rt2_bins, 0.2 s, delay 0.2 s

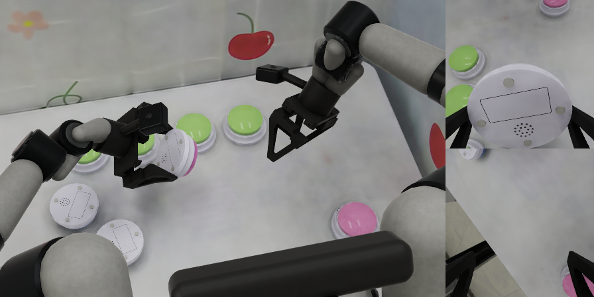R 403 -143 184, -26 51 -82, 53 -63 -57, 89. L 454 49 149, -4 -79 -62, -98 14 -11, 87. Camera -176 86 1109, 54 -11 -83, -21 -98 0

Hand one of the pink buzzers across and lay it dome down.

0 119 112 120 106 121 132 0 127 124 118 149 121 118 125
